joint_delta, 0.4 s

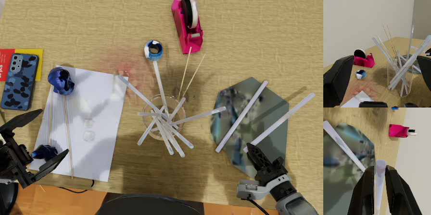R joints 20 -30 -36 -19 -38 -54 35, 198 -219 111, 75 45 -48, 45 19 88, 11. L joints 44 47 54 -34 -75 -3 -62, 167 201 271, 65 -75 10, -75 -66 -7, 80. Camera 149 19 701, 20 -1 -98, 12 -99 4

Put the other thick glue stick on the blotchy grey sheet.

R480566509519272436421489 L500500500500500500500502
